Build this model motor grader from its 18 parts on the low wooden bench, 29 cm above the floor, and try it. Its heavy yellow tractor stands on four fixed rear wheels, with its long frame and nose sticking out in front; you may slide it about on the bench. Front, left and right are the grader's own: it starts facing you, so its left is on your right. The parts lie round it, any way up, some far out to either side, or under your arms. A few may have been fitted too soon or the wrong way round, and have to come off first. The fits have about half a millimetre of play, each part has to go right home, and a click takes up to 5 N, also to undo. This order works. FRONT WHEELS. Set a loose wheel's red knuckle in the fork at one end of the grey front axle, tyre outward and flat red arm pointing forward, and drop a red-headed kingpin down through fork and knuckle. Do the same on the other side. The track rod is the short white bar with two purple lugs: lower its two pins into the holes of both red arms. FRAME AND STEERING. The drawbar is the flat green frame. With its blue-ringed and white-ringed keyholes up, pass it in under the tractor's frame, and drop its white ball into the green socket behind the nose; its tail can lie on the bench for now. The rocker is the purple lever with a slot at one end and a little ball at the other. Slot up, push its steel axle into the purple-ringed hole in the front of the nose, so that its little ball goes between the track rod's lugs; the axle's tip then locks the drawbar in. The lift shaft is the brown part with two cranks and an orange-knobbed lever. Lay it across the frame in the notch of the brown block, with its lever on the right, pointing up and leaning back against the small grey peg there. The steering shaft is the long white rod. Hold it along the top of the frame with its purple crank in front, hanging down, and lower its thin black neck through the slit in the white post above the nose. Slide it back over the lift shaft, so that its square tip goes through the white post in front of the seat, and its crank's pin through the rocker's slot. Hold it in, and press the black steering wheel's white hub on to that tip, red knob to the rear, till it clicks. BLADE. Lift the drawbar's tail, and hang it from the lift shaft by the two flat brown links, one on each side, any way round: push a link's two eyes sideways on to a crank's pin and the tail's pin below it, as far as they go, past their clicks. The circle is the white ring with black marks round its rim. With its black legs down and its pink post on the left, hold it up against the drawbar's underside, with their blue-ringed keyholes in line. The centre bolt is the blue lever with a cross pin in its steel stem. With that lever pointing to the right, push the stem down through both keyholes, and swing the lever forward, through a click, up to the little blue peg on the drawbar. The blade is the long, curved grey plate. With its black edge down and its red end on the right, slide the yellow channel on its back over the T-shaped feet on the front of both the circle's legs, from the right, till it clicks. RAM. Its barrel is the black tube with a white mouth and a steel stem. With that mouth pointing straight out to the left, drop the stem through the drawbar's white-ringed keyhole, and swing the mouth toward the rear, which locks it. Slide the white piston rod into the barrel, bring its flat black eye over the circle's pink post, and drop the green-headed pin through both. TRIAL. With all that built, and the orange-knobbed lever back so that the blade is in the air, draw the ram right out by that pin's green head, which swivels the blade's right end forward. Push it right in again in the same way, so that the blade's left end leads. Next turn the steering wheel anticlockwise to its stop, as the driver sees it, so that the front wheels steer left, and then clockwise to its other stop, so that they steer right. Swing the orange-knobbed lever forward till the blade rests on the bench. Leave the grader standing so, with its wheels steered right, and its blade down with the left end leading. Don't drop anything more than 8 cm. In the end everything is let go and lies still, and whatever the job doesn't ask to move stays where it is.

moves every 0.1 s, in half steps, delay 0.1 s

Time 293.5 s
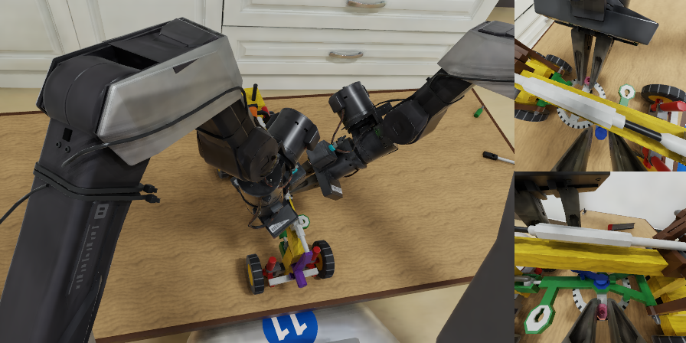C554 R532659353430570489473487595013 L522655339518594528559512420018

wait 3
L499492497
L500486496
L496468491
L493456487
L472466501501482498511
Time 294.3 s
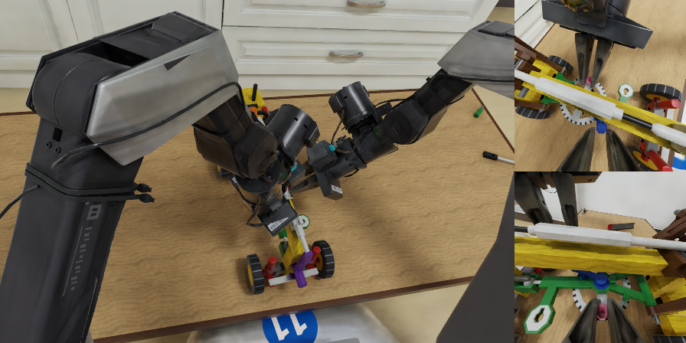C554 R532659353430570490473487595013 L521652338518594527559512420015

L452484514502468496511
L438508520502462496507
L432522523501460498500
L431528521500458500500
L432530519500458500500
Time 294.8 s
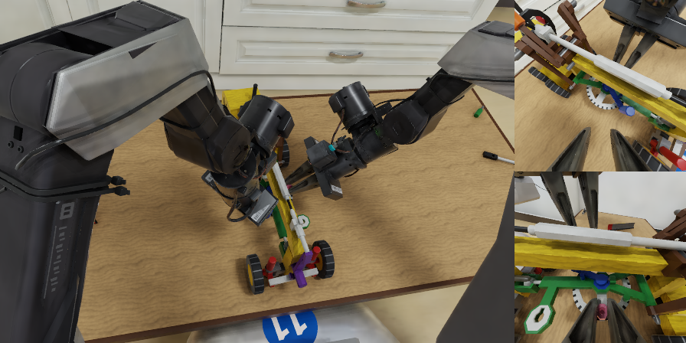C554 R532659353430570490473487595013 L510651341513594532579510439025

L431530516501460498500
L428530513503460499500
L426528509502460501500
L427526505500460500500
L427524505503460499500
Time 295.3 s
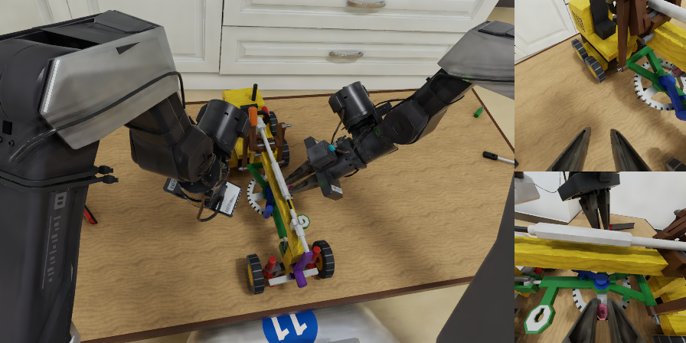C554 R532659353430570490473487595013 L494656344503593537595509469025

L426522505504460497500
L426520500503460499500
L425518497503460499500
L426518496505460498500
L425516493505460498500
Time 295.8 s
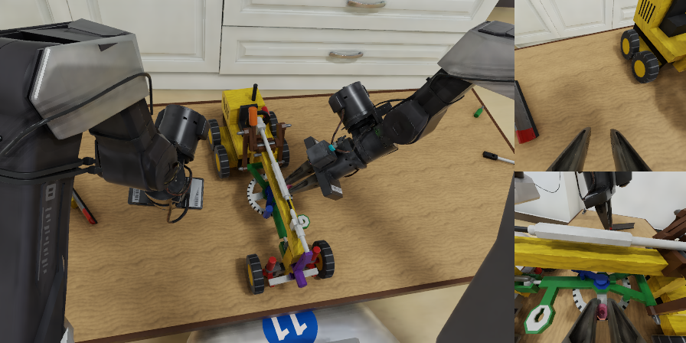C554 R532659353430570490473487595013 L478660345493591540600506503025

L425516488504460500500
L425512488505460498500
L427512485507460499500
L425510484507460499500
L430510482507464499500
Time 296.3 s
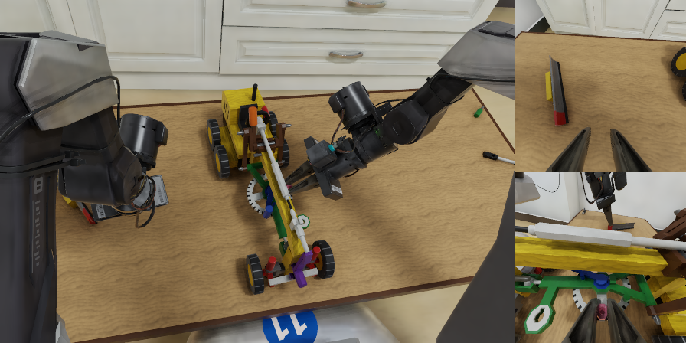C554 R532659353430570490473487595013 L462663343482589542593502536025

L438510484505468498500
L452510484504474500500
L463512490502482501500
L470514493502486501500
L475516496503488499500
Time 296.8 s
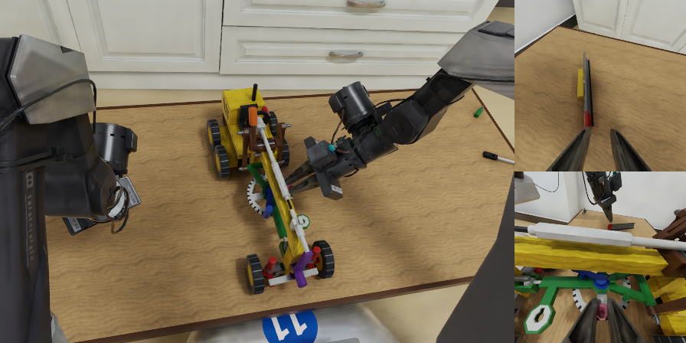C554 R532659353430570490473487595013 L450664341474587542583499555025

L480514494501490498500
L483514494500492500500
L484512496500492500500
L484512496501492498500
L484510496501492498500
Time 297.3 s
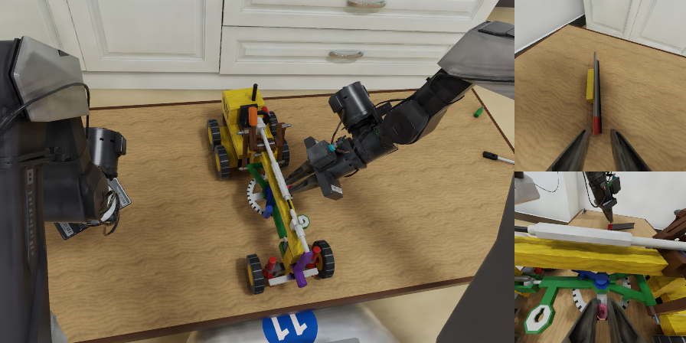C554 R532659353430570490473487595013 L447666341472587541579497561025

L488508496502494501500
L496506495
L500504496
hold
hold
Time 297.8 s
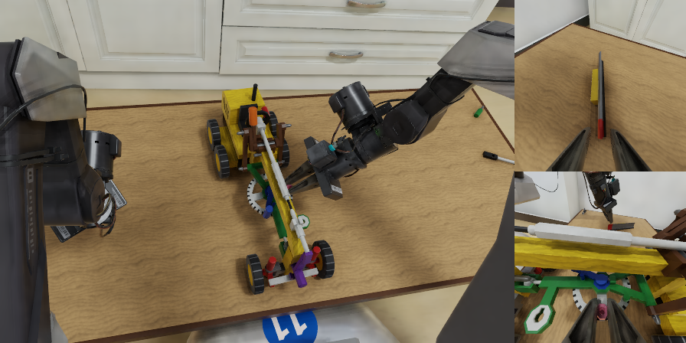C554 R532659353430570490473487595013 L445667341470586541577496563025

hold
L495514504
L492522512
L491526513
L490522515
L493514510
L494512508
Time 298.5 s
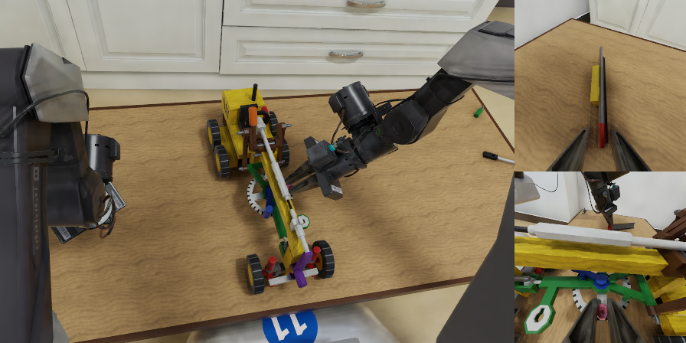C554 R532659353430570490473487595013 L443672342470587540577497564025

L495512509
L495514511
L494514508
L494510508
L496508507
